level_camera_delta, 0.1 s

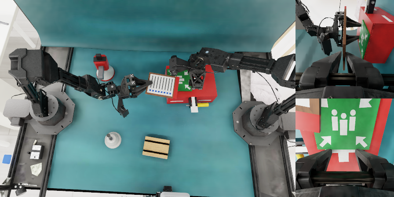R 204 887 416, 0 100 0, 2 0 100, 50. L 7 826 368, 98 0 20, 0 100 1, 5. Camera 988, 0 94 34, 100 0 0

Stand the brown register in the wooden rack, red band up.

R485500499500500500499 L462479457500514500495
